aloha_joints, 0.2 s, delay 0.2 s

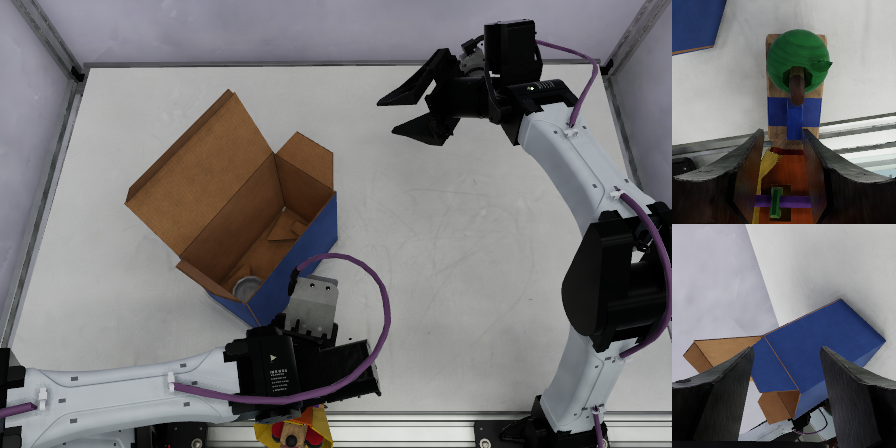R joints 10 114 98 -27 -40 60, 471 -87 215, 44 73 -52, -28 -44 -85, 56. L joints -78 84 62 -59 -27 -65, 101 55 115, 47 -5 -88, -19 -98 -4, 31. Camera -25 -3 869, 42 1 -91, 0 -100 -1
[-1.370, 1.466, 1.090, -1.027, -0.472, -1.133, 0.36, 0.171, 1.992, 1.705, -0.465, -0.700, 1.045, 0.64]

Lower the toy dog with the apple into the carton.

[-1.352, 1.481, 1.059, -0.941, -0.453, -1.095, 0.36, 0.172, 2.002, 1.735, -0.467, -0.707, 1.043, 0.63]
